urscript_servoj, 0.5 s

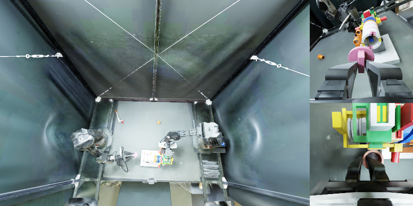R joints -3 13 31 40 50 -116, -86 -121 43, -50 4 -87, 6 100 2, 9. L joints -57 7 63 105 64 -135, -125 160 100, 16 -94 -32, -92 -2 -39, 12. Camera -196 16 1252, 43 -2 -90, 1 -100 3
servoj([-0.0464, 0.2277, 0.5492, 0.6968, 0.8683, -2.0220]) # right
rq_move(221) # right
servoj([-0.9952, 0.1245, 1.0948, 1.8306, 1.1207, -2.3568]) # left
rq_move(209) # left

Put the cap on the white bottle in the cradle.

servoj([-0.0471, 0.2373, 0.5515, 0.6975, 0.8696, -2.0236]) # right
rq_move(255) # right
servoj([-0.9779, 0.2677, 1.0690, 1.9920, 1.2059, -2.5042]) # left
rq_move(255) # left
